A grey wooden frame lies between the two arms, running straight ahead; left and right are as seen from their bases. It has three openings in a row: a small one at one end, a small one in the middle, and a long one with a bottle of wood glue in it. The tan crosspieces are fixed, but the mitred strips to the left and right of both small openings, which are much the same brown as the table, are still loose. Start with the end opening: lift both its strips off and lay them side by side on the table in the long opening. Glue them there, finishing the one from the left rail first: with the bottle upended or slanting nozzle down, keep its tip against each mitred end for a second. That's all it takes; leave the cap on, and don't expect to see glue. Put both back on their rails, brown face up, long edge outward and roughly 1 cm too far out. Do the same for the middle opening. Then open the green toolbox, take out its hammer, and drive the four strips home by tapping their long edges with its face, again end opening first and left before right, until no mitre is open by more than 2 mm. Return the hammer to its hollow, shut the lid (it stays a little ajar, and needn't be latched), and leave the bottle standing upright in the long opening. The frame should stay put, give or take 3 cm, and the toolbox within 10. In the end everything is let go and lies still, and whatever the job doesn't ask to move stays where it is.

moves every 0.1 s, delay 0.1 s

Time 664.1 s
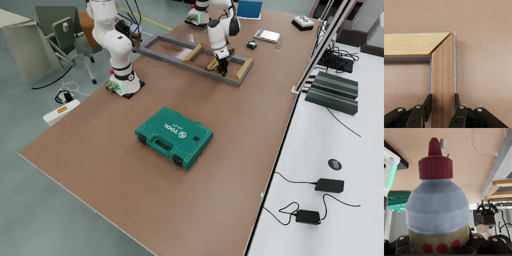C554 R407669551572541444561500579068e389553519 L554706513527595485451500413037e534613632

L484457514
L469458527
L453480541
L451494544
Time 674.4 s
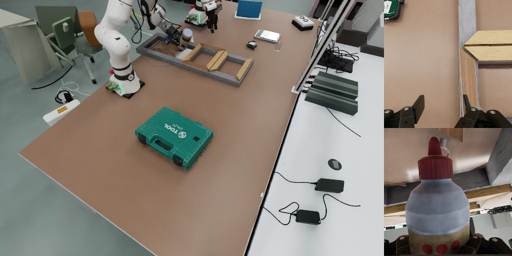C554 R489693590578544456554486583068e428577541 L541680611527595485451500413061e520540698

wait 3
R501500503
R501500506
R501499507
R499499506
R499499504
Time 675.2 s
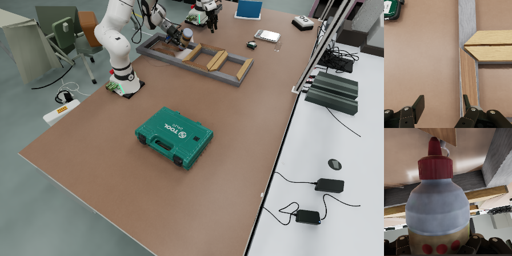C554 R489693592578544456554486583068e429578542 L541680611527595485451500413061e520540698

R499500503
hold
R499499501
R499499501
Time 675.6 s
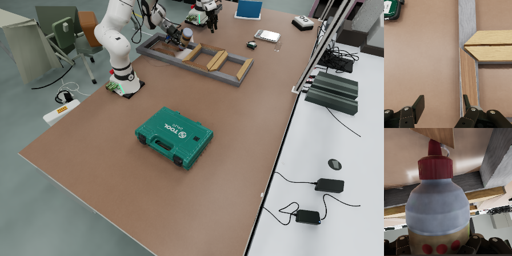C554 R489693593578544456554486583068e429579543 L541680611527595485451500413061e520540698

R499499502
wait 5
R500500501
hold
hold
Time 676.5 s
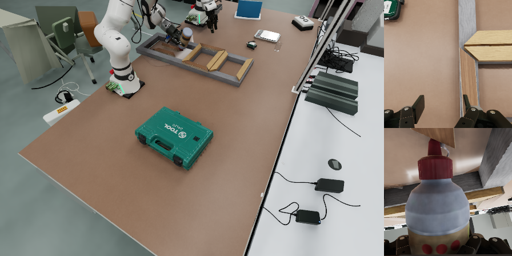C554 R489693593578544456554486583068e428578543 L541680611527595485451500413061e520540698

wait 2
R502499493498497501490
R504498487496493502490
R502498488494488503490
R499499494493485504490
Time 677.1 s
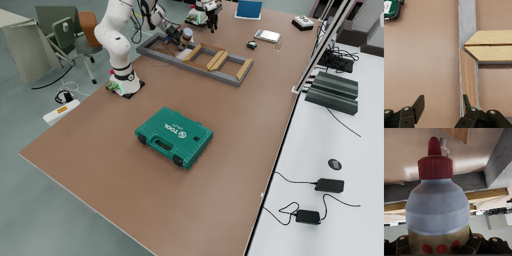C554 R490693590581543460547493588068e427576541 L541680611527595485451500413061e520540698

R495500499493485503490
R495500499493485503490
R498500498493487503490
R499500498495489503490
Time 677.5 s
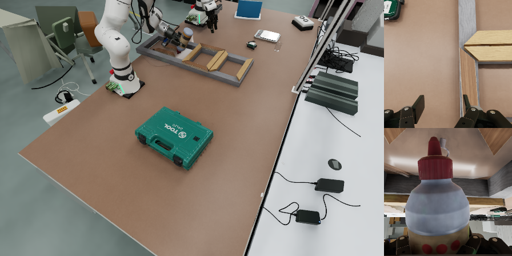C554 R488693590586543473528505596068e425572537 L541680611527595485451500413061e520540698

R499500499498494502490
hold
hold
hold
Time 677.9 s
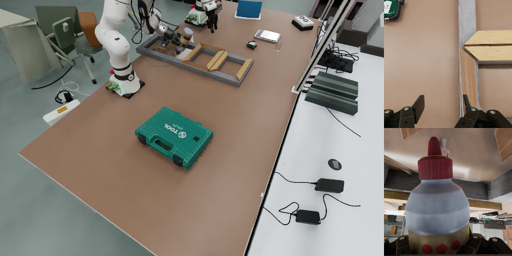C554 R488693589586544476523508597068e425570535 L541680611527595485451500413061e520540698

hold
R496500499
R491500498
R490499497
R493499497
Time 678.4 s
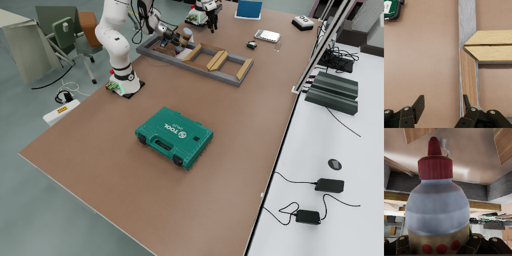C554 R485693589586545477522508597068e424570535 L541680611527595485451500413061e520540698

R497499498
R497500499
R497500499
R497499499
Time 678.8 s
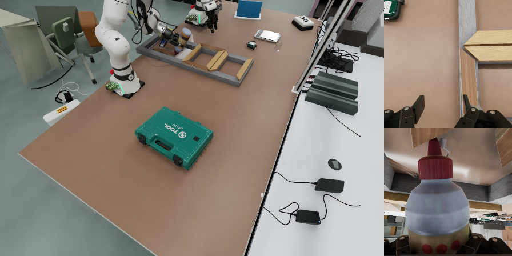C554 R484693589586545477522508597068e424569535 L541680611527595485452500413061e520540698

R498499499
R498499499
R498499499
R498499499
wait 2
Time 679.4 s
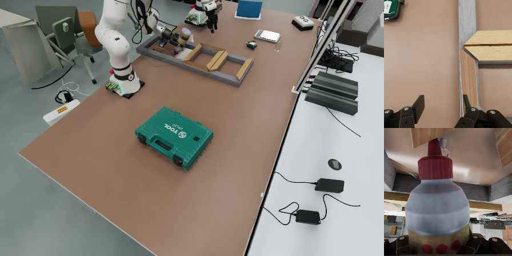C554 R484693588586545476523508597068e423568534 L541680611527595485452500413061e520540698

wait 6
R499488505499499500490
R499475511498498500490
R478479527496494500490
R458494539495490501490
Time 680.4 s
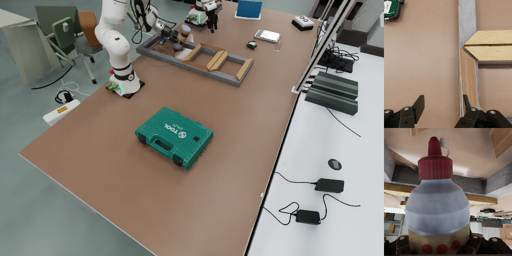C554 R482685593587544479518510598068e420568535 L541680611527595485452500413061e520540698

R445507544494489501490
R450503543494491500490
R456500543494491501490
R453502544493490501490
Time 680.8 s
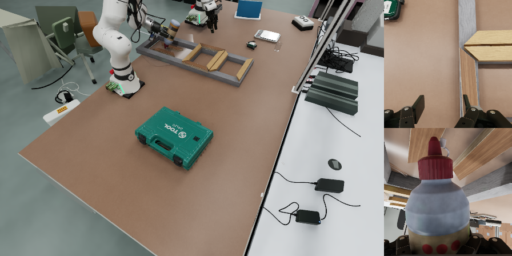C554 R459687612589544490502519598068e415571543 L541680611527595485452500413061e520540698

R453504540494491501490
R457504538495492500490
R476515521496495501490
R492524506498498500490
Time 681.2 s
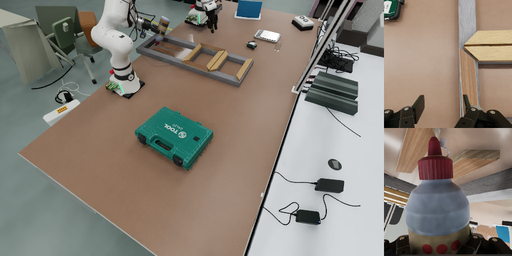C554 R440689626590544498490526596068e411577551 L541680611527595485452500413061e520540698

R503519499
R502506503
R499496504
R500498501
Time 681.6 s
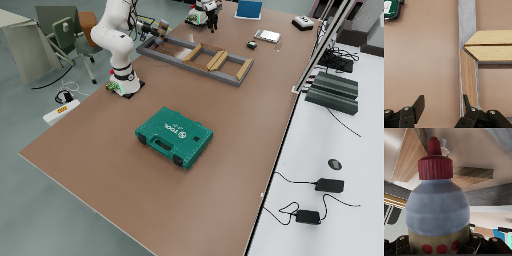C554 R441694626590544498490526596068e412580554 L541680611527595485452500413061e520540698

R501502500
hold
hold
hold
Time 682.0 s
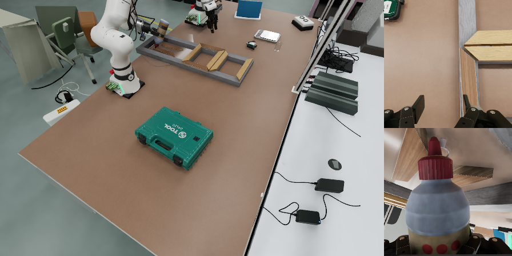C554 R441694626590544497490526596068e412580553 L541680611527595485452500413061e520540698

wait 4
R500501499
R501501497
R501501496
R501500495
R501499496
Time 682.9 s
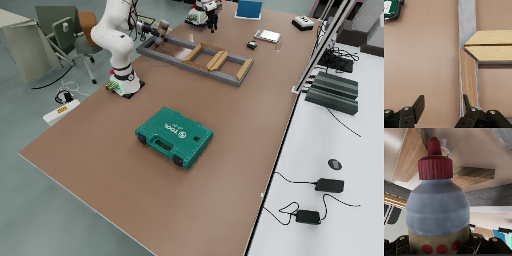C554 R442695625590544497490527596068e412580553 L541680611527595485452500413061e520540698

R501498496
R500499497
R500499498
hold
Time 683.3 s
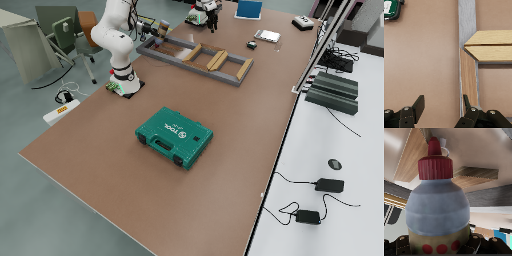C554 R442695624590544497490527596068e412579553 L541680611527595485452500413061e520540698

R500499498
R500499498
R500499498
hold
hold
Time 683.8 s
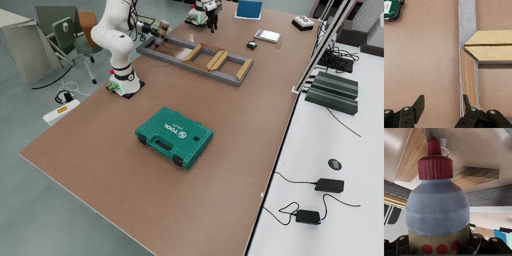C554 R442694624590544498490526596068e412578552 L541680611527595485452500413061e520540698

R500501499
R500500499
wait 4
R499484502 L486502502
R498469504 L471505504
R493451491 L451508507
R490448474 L444508507
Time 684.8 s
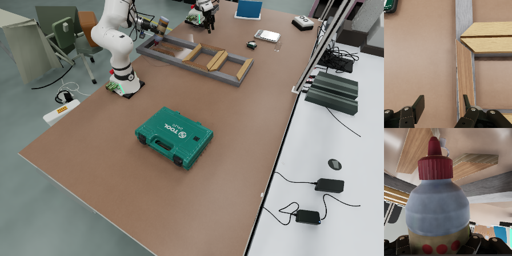C554 R441683624590544497490526596068e409572546 L530682613526595485451500413061e518540697

R485458454500502500490 L440509507
R483467447502504500490 L440510507
R477483443504512498490 L441511507
R473491441506517497490 L440510507
